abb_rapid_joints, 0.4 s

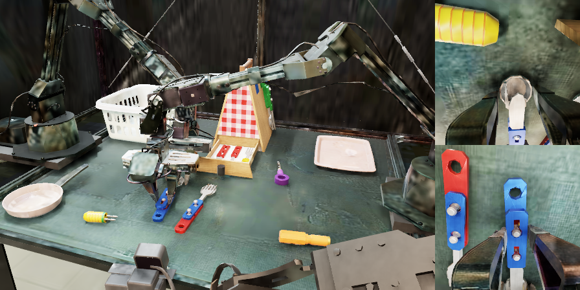R joints 14 49 -34 2 74 -86, -141 67 28, -5 -1 -100, -16 99 0, 22. L joints 1 21 22 -15 48 -87, -35 85 15, -21 -4 -98, 17 -99 0, 34. Camera -727 -251 432, 87 29 -40, 32 -95 0
T_ROB_R: MoveAbsJ [14.3,48.9,-33.6,2.3,74.2,-86.0], vmax, fine, tool0;
T_ROB_R: g_MoveTo 21.5;
T_ROB_L: MoveAbsJ [1.3,20.5,22.1,-14.6,48.3,-86.9], vmax, fine, tool0;
T_ROB_L: g_MoveTo 33.8;

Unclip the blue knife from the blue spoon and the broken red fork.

T_ROB_R: MoveAbsJ [13.8,47.7,-33.4,2.5,74.6,-87.2], vmax, fine, tool0;
T_ROB_R: g_MoveTo 0.0;
T_ROB_L: MoveAbsJ [1.3,20.7,22.0,-14.7,48.2,-87.0], vmax, fine, tool0;
T_ROB_L: g_MoveTo 30.2;
